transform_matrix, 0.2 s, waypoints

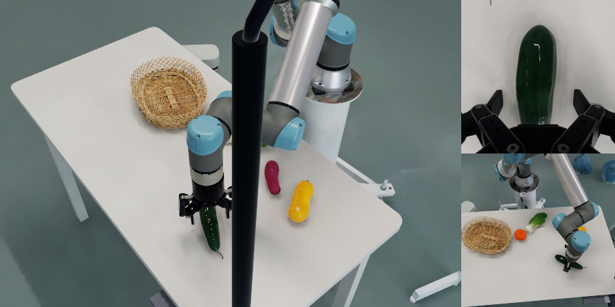R 496 527 21, 0 0 -100, -100 -1 0, 87. Camera 572 1229 1012, -13 -67 -73, -98 18 0
matrix: 0.012 -1.000 0.003 0.496 -1.000 -0.012 0.004 0.527 -0.004 -0.003 -1.000 0.021; gripper: 0.087

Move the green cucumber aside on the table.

matrix: 0.010 -1.000 -0.001 0.495 -1.000 -0.010 -0.002 0.526 0.002 0.001 -1.000 0.018; gripper: 0.088
